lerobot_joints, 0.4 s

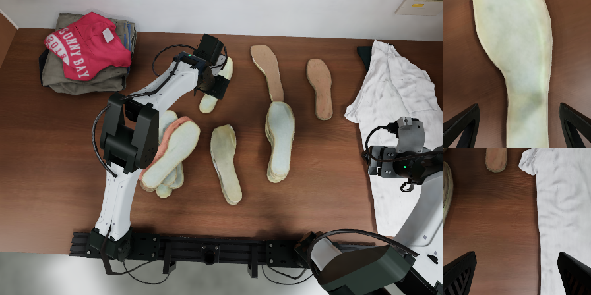R joints -46 76 64 -58 -20 -43, 242 -411 188, 46 2 -89, 1 -100 -1, 81. L joints -24 139 112 -41 -3 -1, 512 32 39, 36 -12 -92, -37 -93 -2, 79. Camera 43 -25 810, 31 1 -95, 4 -100 0
{"right_j1.pos": -45.9, "right_j2.pos": 76.2, "right_j3.pos": 63.6, "right_j4.pos": -58.0, "right_j5.pos": -19.9, "right_j6.pos": -42.6, "right_grip.pos": 85, "left_j1.pos": -23.9, "left_j2.pos": 139.4, "left_j3.pos": 111.8, "left_j4.pos": -40.8, "left_j5.pos": -2.7, "left_j6.pos": -0.9, "left_grip.pos": 83}

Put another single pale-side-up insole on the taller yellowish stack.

{"right_j1.pos": -45.9, "right_j2.pos": 76.2, "right_j3.pos": 63.5, "right_j4.pos": -58.0, "right_j5.pos": -19.9, "right_j6.pos": -42.6, "right_grip.pos": 84, "left_j1.pos": -23.8, "left_j2.pos": 138.9, "left_j3.pos": 112.0, "left_j4.pos": -40.0, "left_j5.pos": -0.2, "left_j6.pos": 1.2, "left_grip.pos": 84}
